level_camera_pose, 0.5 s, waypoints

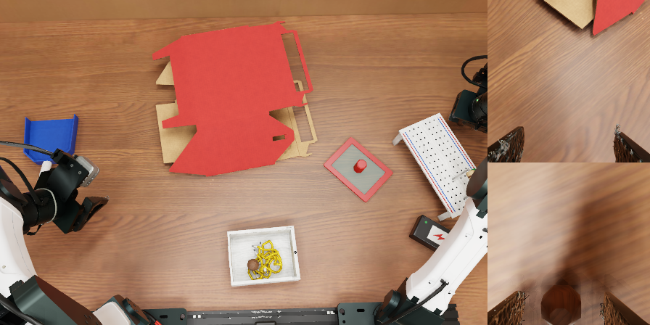R 520 891 422, 9 97 21, 92 0 -38, 48. L -295 775 213, 42 80 43, 75 -3 -66, 60. Camera 910, 0 94 33, 100 0 0
R630723356509597521592500462048 L426694303542580543575497434060

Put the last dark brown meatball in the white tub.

R630724355508598520593500462035 L427692305544577546574499433061
